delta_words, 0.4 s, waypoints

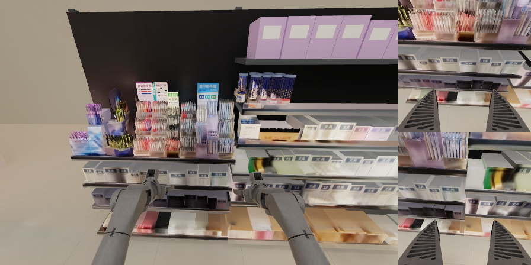R 249 653 632, 0 66 76, 100 -3 2, 119. L -204 634 640, 0 64 77, 100 0 0, 119. Base. Camera 678, 0 44 90, 100 0 0

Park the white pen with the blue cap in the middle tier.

R close 1 B520504509
